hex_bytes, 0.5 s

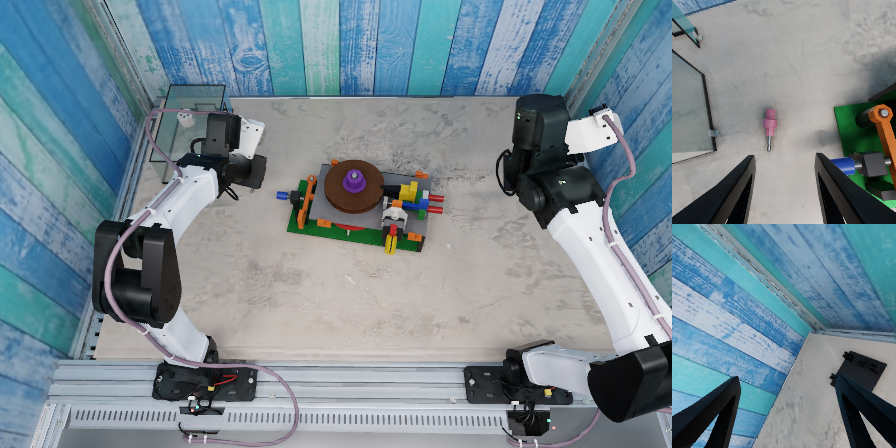R 371 591 536, 58 26 77, 46 68 -57, 68. L -197 813 612, 15 77 62, 96 5 -29, 41. Camera 949, -1 87 49, 100 2 0

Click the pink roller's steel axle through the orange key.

8008008008008008003F16E56C19F679C7E87D6887
